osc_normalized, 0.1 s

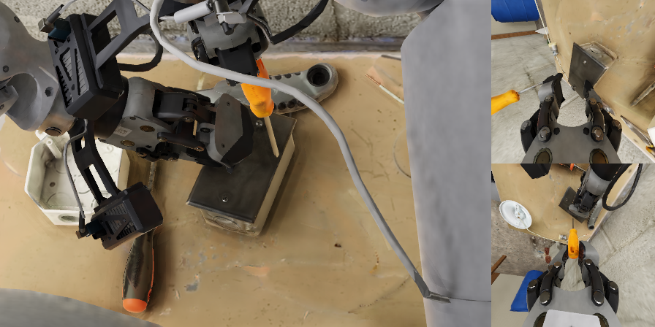R 424 -18 230, 3 0 -100, 92 39 3, 19. L 431 17 69, 1 -78 -63, 0 63 -78, 36. Camera -4 -180 979, 41 18 -89, 11 -98 -14

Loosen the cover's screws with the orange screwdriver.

[-0.014, 0.010, 0.002, 0.007, 0.000, -0.109, 1.00, 0.000, 0.000, 0.000, 0.000, 0.000, 0.000, 0.37]
